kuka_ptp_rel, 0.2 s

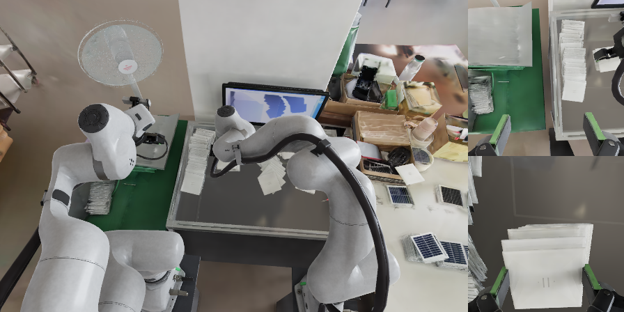R joints 20 40 21 -99 -20 136 46, 523 111 42, 1 -1 -100, 11 -99 1, 89. L joints 6 -62 7 -161 2 127 11, 349 368 382, 48 1 -88, 1 -100 0, 91. Camera -182 33 1145, 55 3 -83, 10 -99 3

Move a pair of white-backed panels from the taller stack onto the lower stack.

R: PTP_REL {A1 -0.05, A2 -0.23, A3 -0.01, A4 -0.18, A5 0.09, A6 -0.02, A7 -0.05}
R: GRIP(79.9)
